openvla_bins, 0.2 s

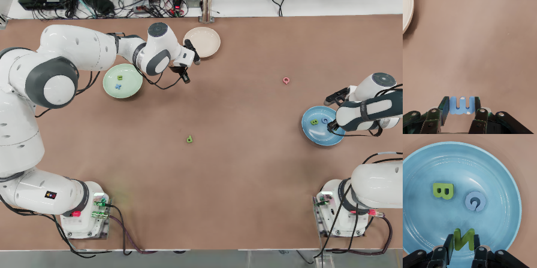R 595 -27 1073, 5 42 91, 88 -44 16, 28. L -76 -267 1143, 24 23 94, 44 84 -31, 35. Camera 1057, -1 -34 -94

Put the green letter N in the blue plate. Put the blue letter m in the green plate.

127 131 135 129 128 128 1 85 120 132 128 127 125 1
